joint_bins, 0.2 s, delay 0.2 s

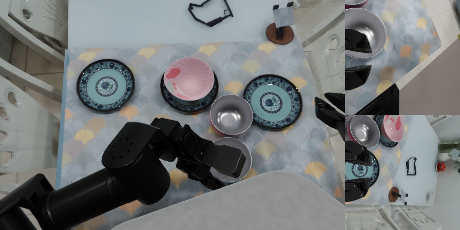R joints 21 -13 -30 -154 1 71 46, 387 -335 238, 80 21 -56, 28 -96 3, 22. L joints -31 23 -64 -118 -23 44 -77, 247 -109 107, -26 -52 -82, -86 50 -5, 23. Camera 146 28 870, 34 -3 -94, -8 -100 0

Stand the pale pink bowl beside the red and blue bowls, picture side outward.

128 128 128 128 128 128 128 62 132 129 138 134 124 122 145 64
